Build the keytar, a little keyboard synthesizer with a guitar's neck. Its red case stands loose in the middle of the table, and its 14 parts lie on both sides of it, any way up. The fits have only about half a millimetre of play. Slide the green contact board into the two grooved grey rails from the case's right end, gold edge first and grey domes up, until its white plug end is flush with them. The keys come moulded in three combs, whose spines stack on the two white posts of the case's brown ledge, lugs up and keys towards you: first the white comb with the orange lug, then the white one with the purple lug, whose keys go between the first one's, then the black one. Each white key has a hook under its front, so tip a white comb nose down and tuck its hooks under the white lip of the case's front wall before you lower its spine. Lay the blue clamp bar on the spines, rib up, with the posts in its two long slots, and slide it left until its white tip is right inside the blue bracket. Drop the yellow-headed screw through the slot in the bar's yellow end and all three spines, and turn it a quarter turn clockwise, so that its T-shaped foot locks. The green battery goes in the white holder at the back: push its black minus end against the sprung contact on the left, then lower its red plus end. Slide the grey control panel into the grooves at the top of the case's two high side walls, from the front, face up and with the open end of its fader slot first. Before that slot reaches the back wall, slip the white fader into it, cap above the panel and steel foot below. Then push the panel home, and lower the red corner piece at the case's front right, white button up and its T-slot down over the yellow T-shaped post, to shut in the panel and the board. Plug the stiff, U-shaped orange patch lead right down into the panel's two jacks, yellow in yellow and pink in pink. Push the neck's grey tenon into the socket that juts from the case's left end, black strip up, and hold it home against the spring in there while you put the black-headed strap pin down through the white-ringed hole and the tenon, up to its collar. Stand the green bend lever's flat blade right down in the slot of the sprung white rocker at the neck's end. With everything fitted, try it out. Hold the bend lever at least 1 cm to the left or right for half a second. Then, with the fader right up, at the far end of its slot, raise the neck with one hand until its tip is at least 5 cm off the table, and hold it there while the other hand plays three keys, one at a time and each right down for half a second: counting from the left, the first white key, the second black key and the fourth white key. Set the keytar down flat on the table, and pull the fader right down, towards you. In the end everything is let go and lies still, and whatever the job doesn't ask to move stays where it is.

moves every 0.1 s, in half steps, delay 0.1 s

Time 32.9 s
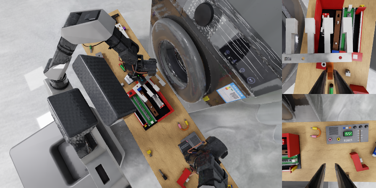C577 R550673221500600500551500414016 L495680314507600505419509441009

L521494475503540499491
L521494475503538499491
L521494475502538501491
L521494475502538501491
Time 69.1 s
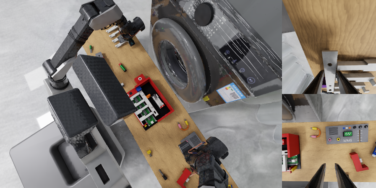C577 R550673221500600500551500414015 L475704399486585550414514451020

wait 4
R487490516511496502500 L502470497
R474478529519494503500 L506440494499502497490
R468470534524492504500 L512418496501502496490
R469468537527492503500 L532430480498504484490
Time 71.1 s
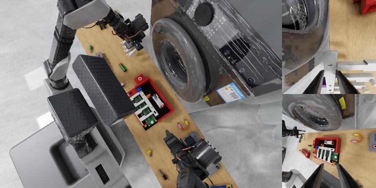C577 R528653244483581556560554441024 L498682370530591529421541454021

R465468535526492505500 L532466437486510477490
R468470531523492505500 L531468439487508480490
R465470532526492505500 L528464439487508480490
R465470535527492506500 L527462434484510480490
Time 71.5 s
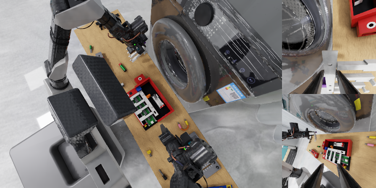C577 R521647252477568570561566456024 L504677357545587518426548453021

R466472530526492505500 L523462436484510480490
R466472530524492504500 L522460438485510479490
R462470533526492505500 L518460433484512480490
R465472532524492506500 L515460436483512482490
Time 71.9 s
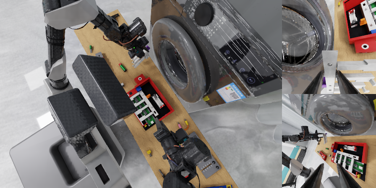C577 R515641259472554579560575471024 L508670345557582504429552452021

R463472531524490506500 L513458437483510482490
R464472534526490505500 L509456434484510480490
R463476531523492505500 L507456435483512482490
R462488540518494505500 L504456436483512482490
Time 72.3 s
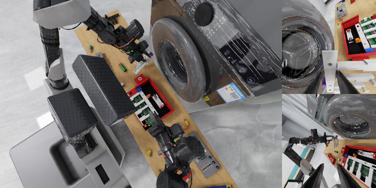C577 R510635264466539586559580486024 L509664335565576492432554451021

R460496550514494504500 L501452436483512482490
R461504553511492505500 L498454437482514484490
R473506530505494503500 L496452440482514484490
R489508510 L493452438482514484490
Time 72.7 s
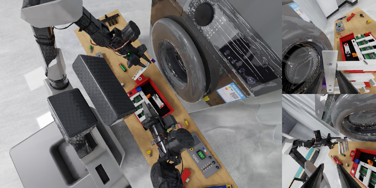C577 R503633273462530588557582497024 L509656323571567478433554449020

R497502501 L492454440484512485490
L486452441481514485490
L483450439479516484490
L483452446483514486490
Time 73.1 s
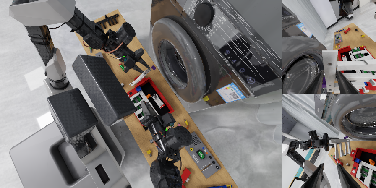C577 R502634274462530588557582497024 L506647310574555462434553448020

L478452445483514486490
L473448442481516485490
L473452446483516486490
L471450450483516486490
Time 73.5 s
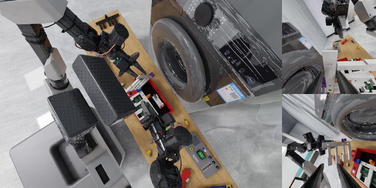C577 R503634274462529588557582497024 L502639300574543448433552448020

L466450449480518487490
L467452452482516488490
L468456458483514489490
L466458461485516490490
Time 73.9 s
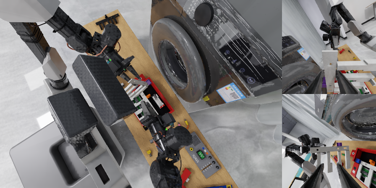C577 R502634274462529588557582497024 L496631291570531436431550448020

L469464468488514490490
L476468475489510491490
L482478481492508495490
L483486482492508495490
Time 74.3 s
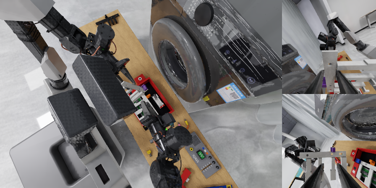C577 R502634274462529588557582497024 L491626286567524429429549450020

L485494483492508495490
L484500485493506496490
L487500487495506497490
L487500484495506497490
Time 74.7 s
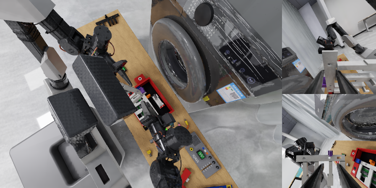C577 R502634274462529588557582497024 L488626284564519426428549450020

L488500485495506497490
L488500485495506497490
L492500490
L494498494
